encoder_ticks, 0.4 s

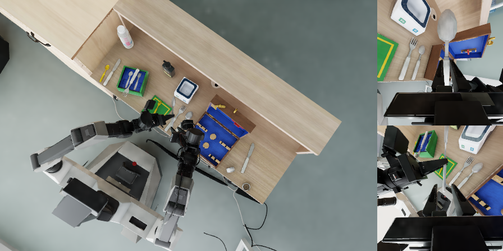R joints 16 121 -84 10 33 2, 445 -118 199, 32 68 -65, 49 -71 -50, 30. L joints -40 143 -97 -25 7 -67, 491 -68 174, 73 -51 -45, 14 -53 84, 15. Camera 355 -239 1499, 10 6 -99, 51 -86 0
2229,3430,1091,2157,2423,2071,30,1589,3681,945,1763,2128,1287,15

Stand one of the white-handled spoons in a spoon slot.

2230,3430,1091,2157,2423,2070,31,1586,3679,943,1764,2134,1293,0
